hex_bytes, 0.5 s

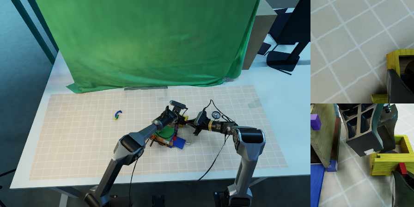R 178 988 529, -75 51 42, 48 -2 88, 5. L 108 995 561, 26 86 44, 87 -1 -49, 16. Camera 1027, -2 83 56, 100 2 0

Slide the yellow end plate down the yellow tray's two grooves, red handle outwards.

8057F880A7F28027D6FFF7FB7FD7FA800800800FF8
